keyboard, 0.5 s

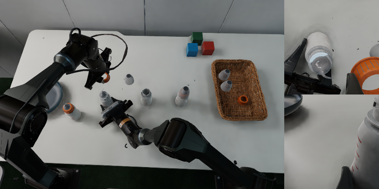R -169 829 332, -61 27 74, 77 0 63, 51. L -165 679 387, 5 99 13, 43 -14 89, 38. Camera 858, -2 91 41, 100 2 0

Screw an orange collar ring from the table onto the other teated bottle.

R> x21 L> d8 f16 s34 k5 q16 j1 x5
